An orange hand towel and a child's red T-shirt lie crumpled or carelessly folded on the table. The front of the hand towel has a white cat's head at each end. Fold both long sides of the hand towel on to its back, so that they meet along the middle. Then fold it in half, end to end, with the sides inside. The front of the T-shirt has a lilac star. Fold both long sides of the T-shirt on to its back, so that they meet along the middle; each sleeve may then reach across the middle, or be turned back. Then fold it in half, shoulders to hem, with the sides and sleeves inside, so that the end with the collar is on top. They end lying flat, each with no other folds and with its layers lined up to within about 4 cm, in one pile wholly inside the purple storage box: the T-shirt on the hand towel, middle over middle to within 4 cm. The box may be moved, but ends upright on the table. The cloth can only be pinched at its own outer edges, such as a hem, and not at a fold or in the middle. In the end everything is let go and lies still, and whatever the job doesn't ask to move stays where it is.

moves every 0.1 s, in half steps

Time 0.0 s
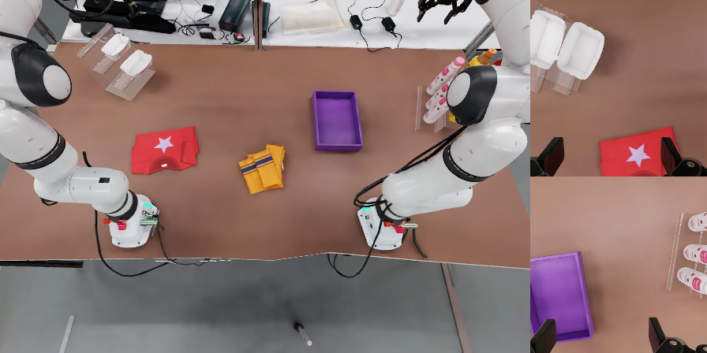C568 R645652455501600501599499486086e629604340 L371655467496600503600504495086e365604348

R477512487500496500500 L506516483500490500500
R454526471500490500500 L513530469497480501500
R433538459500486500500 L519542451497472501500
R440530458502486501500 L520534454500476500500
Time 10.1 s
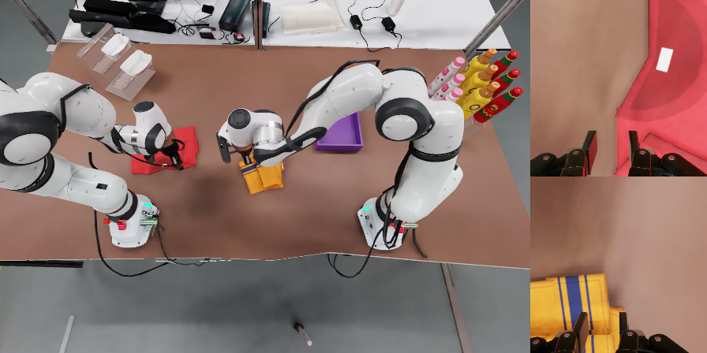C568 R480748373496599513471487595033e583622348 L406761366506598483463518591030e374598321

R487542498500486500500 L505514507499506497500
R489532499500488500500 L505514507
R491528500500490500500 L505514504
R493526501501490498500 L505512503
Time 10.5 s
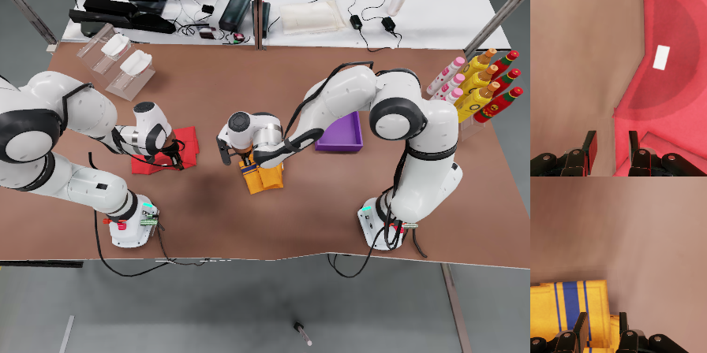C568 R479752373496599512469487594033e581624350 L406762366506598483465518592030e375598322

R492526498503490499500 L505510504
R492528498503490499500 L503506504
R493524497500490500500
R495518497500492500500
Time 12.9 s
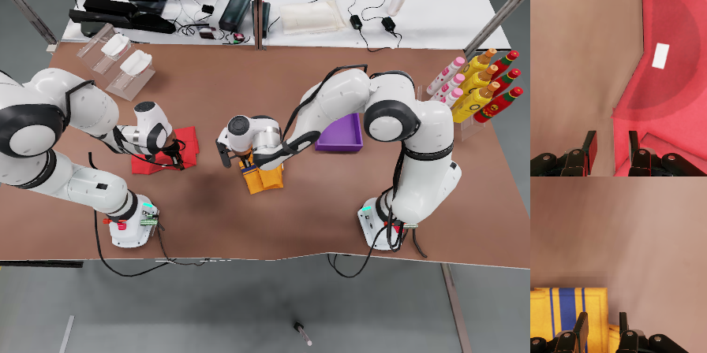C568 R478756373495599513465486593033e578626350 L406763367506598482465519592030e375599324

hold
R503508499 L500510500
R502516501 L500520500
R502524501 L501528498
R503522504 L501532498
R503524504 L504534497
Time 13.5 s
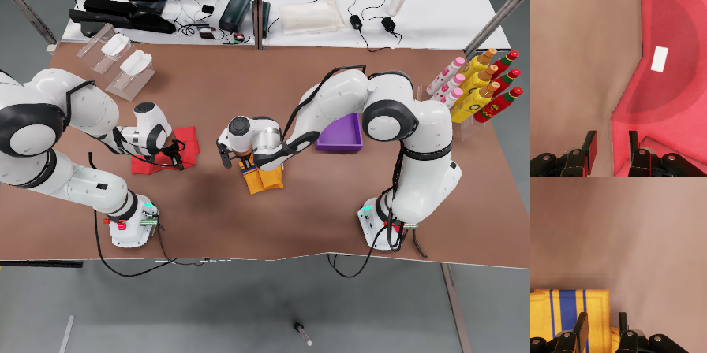C568 R478759373495599512465487593033e578627351 L405763367506598483465518592030e375599325

R502524505 L506534496
R499526506 L508534497
R499526506 L510532498
R498520508 L512532499
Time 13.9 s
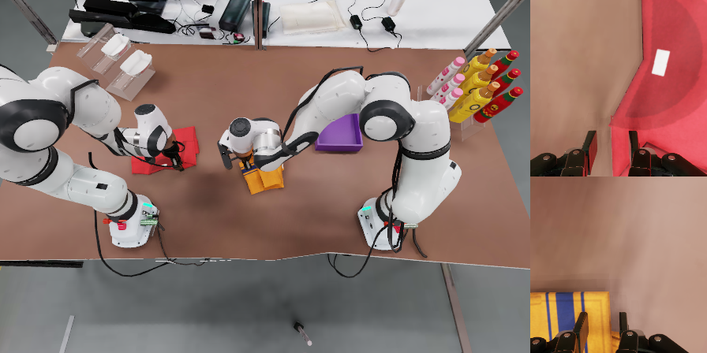C568 R479762373495599510465488593033e577629352 L405765366506598483465518592030e376599328

R498514508 L512532499
R496508509507498499500 L513530500
R496506509507498499500 L513530500
R496504509507498499500 L513528500
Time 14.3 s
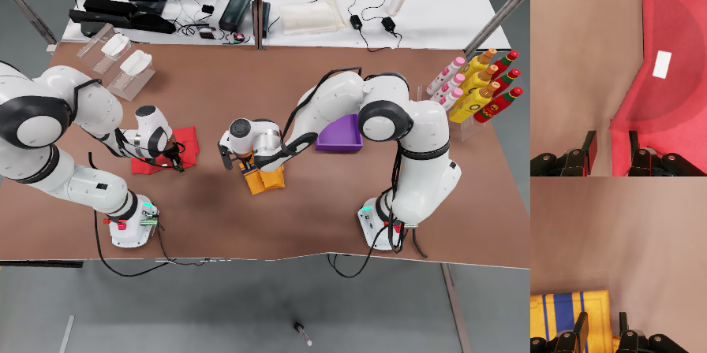C568 R479763372495599510465489593033e577629352 L404766366505598483465518592030e376600329

R497506510507498499500 L515528501
R498506513 L515528501
R498508513 L515526501
R497508510 L515526501
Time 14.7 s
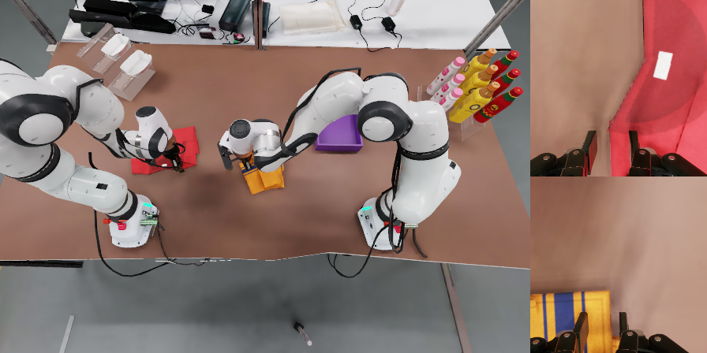C568 R478763373495599512464487592033e576630352 L404767366505598483465518592030e377600331

R497506505 L515526501
R498506504502502501468 L517526502497500496471
R498506504502504501468 L517526502497500496471
R501504503502504501470 L517526502497500496472
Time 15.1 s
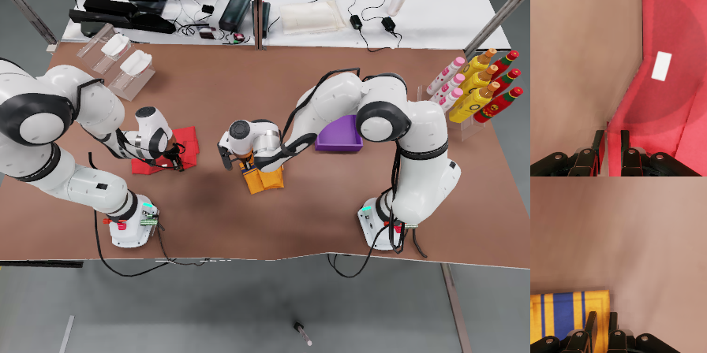C568 R478764374495599512463487592016e576630352 L404767366506598483465518592015e377600331

R499504502502502501485 L515526501497500496486
R500502500502502501489 L516526503497500496489
R498500499500502500489 L516524503497500496489
R498500499500502500489 L512524497496500498489
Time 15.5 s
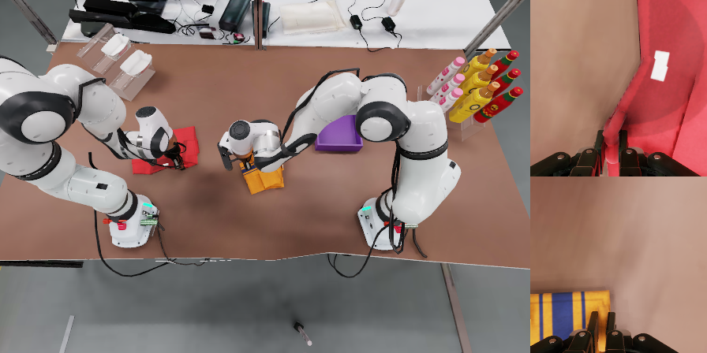C568 R478764374495599513464486592012e576630352 L406768368507599485465517592012e377600333

L507524490
L498524481493500501490
L493524474492500503490
L489522472492500503490
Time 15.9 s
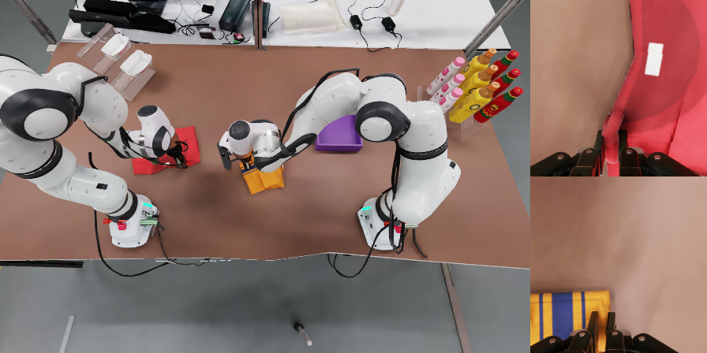C568 R478765374495599513465486593012e575630352 L408768369508599486465516592012e378601334

L489522472492500503490
R502500501 L489522472492500503490
R502502501 L489520472492500503490
R502504501 L489518472492500503490
R500500500 L500500500500500500490
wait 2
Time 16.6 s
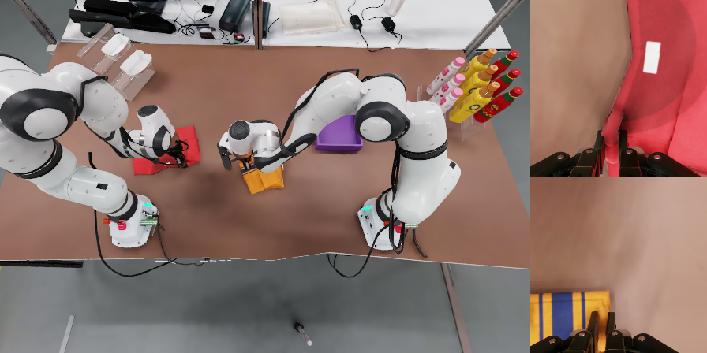C568 R478765374495599513465486593012e575631352 L408768370508599486465516592012e378601334

L496502494
L495502493
L495502493
L495502493
L495502493
L495502493
L495502493
L496502494
L496502494
L498502495
L498502495
L497502496
R500454491498502504490 L496476498496504505490
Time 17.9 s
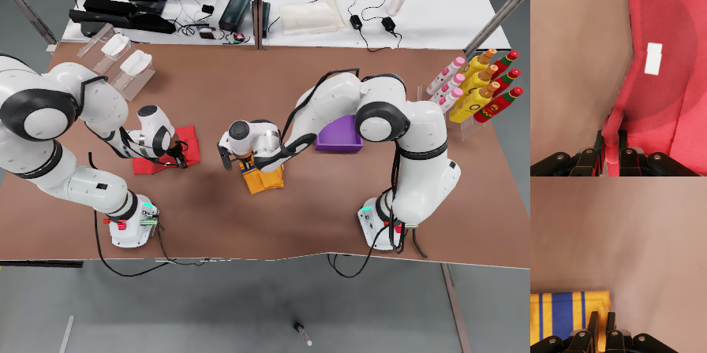C568 R478764374496599513464486592012e576630352 L408768369508599486465516592012e377601334

R499408484497504505490 L493452501493506510490
R500382473498506508490 L490438506494508513490
R509368467497508510490 L491426518498506513490
R518374462497510510490 L490424524502506510490
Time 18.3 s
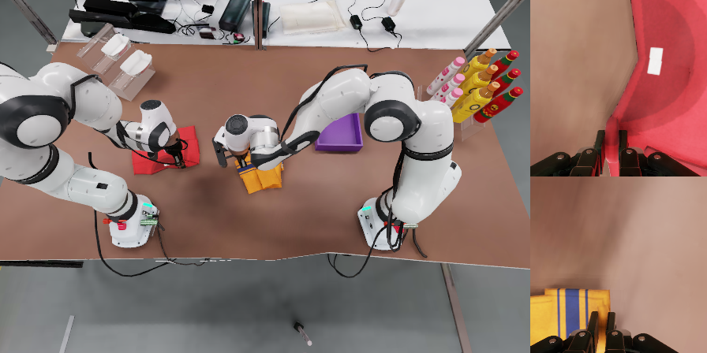C568 R473751371491599513467485593012e579625349 L407763368503598479470521593012e375599328

R530410466497508507490 L491438522503504508490
R533406454495510511490 L480416532503516508490
R530394439492516516490 L469392541503530508490
R523374425492520521490 L461376552504540502490
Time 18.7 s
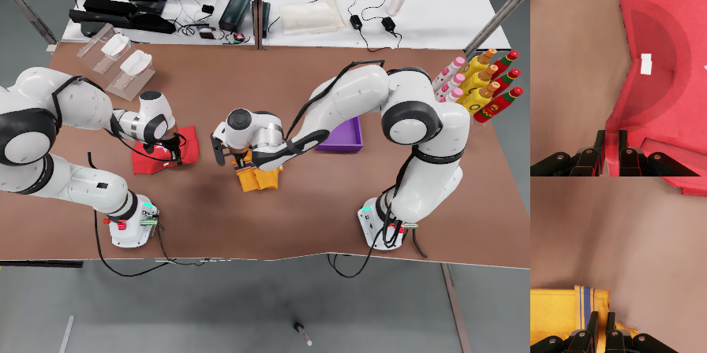C568 R472737364486598510473486595012e585617343 L405754369499597476479523595012e372598318

R521358419493522523490 L456368559508548497490
R523354416497524525490 L450370558509552495490
R525358417499524526490 L447376554509554495490
R525366417501526525490 L445378553508554493490
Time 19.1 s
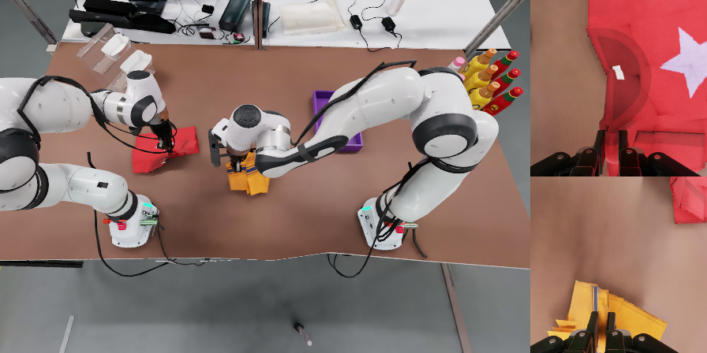C568 R470716350475596508484488598012e595608331 L399738376497597477505523597012e368598304

R525372417502528523490 L446380556506552492490
R522376417502530523490 L439378562503552488490
R519376420502530523490 L436376564502550487490
R516376421504530524490 L431374569500550487490
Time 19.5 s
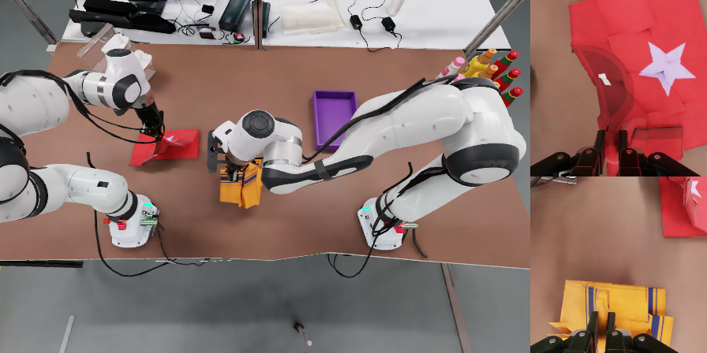C568 R469698335466593510498488599012e604603316 L391723383499597477533522592012e364599297

R515374418504530524490 L430374571498550486490
R515374418504530524490 L430374571497550488490
R515374418504530524490 L428374572497550488490
R512372419507530523490 L428376572494550488490
